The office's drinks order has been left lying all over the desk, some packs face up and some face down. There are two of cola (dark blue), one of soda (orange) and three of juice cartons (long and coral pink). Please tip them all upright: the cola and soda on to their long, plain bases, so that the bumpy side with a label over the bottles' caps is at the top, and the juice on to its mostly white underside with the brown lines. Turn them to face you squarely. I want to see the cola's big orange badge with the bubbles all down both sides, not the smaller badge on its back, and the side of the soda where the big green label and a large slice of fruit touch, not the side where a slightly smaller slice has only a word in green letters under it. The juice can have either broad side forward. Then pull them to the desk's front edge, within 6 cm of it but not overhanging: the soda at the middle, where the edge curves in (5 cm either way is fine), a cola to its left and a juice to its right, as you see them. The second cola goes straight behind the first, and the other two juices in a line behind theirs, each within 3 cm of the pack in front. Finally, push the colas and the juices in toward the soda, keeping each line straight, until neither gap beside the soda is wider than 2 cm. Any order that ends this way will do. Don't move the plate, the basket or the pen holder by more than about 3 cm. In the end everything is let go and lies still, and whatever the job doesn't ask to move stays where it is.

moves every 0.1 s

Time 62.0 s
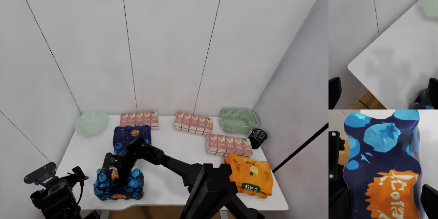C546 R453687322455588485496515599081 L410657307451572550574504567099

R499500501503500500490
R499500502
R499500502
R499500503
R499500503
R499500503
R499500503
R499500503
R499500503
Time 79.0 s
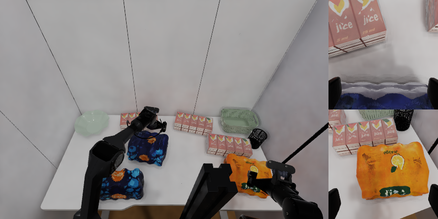C546 R599658313519570569596502472099 L492691398510589544598499480099

L500491495
L500496495
L500497496
L500497496
L501497496
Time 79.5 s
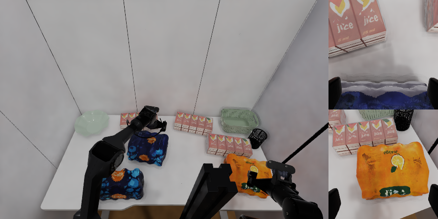C546 R599658313519570569596502472099 L492690398510589544598499480099

L500497497
L500498498
hold
hold
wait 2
L498496505499500501491
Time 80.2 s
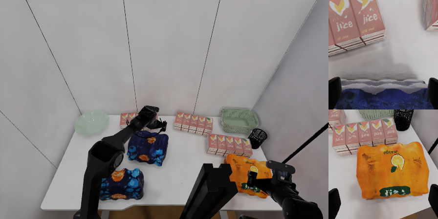C546 R599658313519570569596502472099 L492689397510590543598498479097

L497491511497500502491
L495492515493499503495
L491498515489499503500
L490515509488499504500
L492528502489499504500
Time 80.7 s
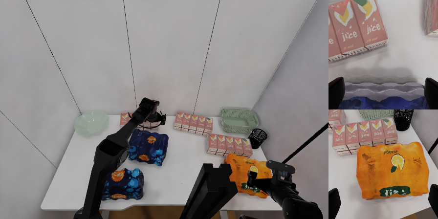C546 R599658313519570569596502472099 L491686402508593535598499480091

L495526500493499503500
L497518499496500502500
L498508501
L498505501
L498505501
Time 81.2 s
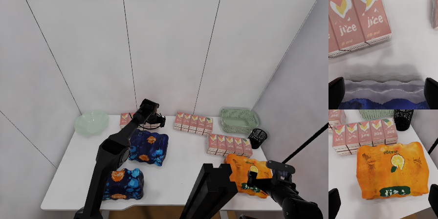C546 R599658313519570569596502472099 L491690402506595531598500480091

L498506501
L498505501
L498504501
L499502501
hold
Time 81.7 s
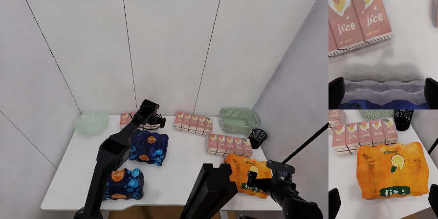C546 R599658313519570569596502472099 L491692402506595530598501479091

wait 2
L501514502
L502529505499499500500
L502532505
L502537505
L502538506499499501500
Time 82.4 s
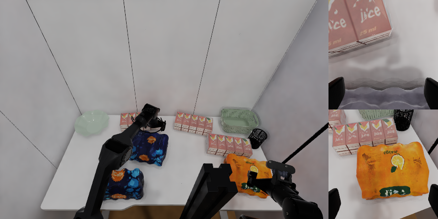C546 R599658313519570569596502472099 L491702403505596529598501479091

L502540505
L500541501
L498529485499500500500
L494520469496501501500
L491519458492501503500
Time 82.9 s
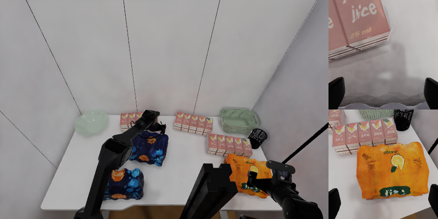C546 R599658313519570569596502472099 L492709404509593535598499478091

L488525445487502505500
L487531437484503507500
L486536431482504507500
L487539441482502508500
L487542448481501508500
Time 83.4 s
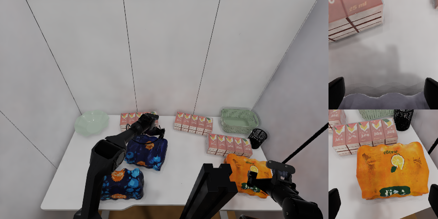C546 R599658313519570569596502472099 L491704395512592536597498474090

L486543443479502509500
L483542435478503509500
L483542439478502509500
L484542445478502510500
L485542451478501510500
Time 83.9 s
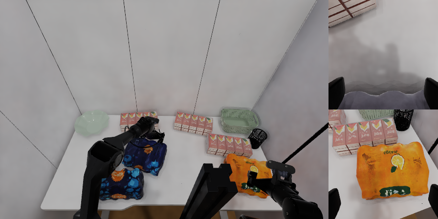C546 R599658313519570569596502472099 L491705388512594533595498469090

L485539457479499509500
L486538461479499509500
L489533473480499509500
L492529484481499509500
L492530483482499508500
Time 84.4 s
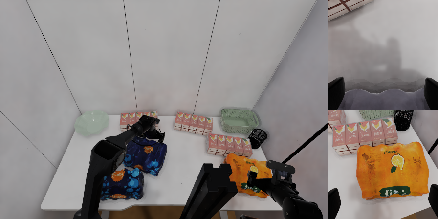C546 R599658313519570569596502472099 L491707388509596525595499469090

L493524488485499507500
L494519492488499506500
L495515494489499505500
L496511496491499504500
L496509493492499503500
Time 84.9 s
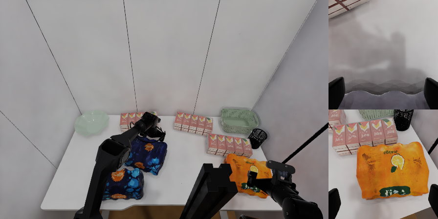C546 R599658313519570569596502472099 L491710390506598518596500470090

L497500495494500503500
L499492499495500502500
L499492500496500502500
L500495500
hold
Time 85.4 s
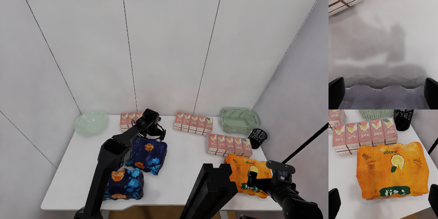C546 R599658313519570569596502472099 L491707390503599513596501470090

L499501498
L499501498
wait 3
R496497514502490493500 L500481501504500498500
R492494528504479486500 L500462503507500496500
R481489545508466477500 L486439502510498495509
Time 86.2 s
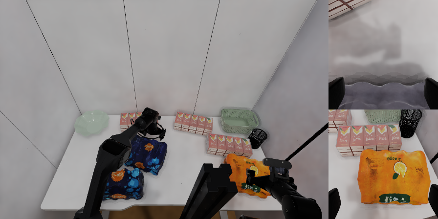C546 R598656318514567573599494486099 L491702390505599516596500470092

R472488554510458472500 L473424499512496495509
R461490557513455468500 L456424491511493496505
R454491556516454467500 L445429485510492497500
R442497551518454468500 L439438476509491498500
R434502547519454468500 L437444470509491498500
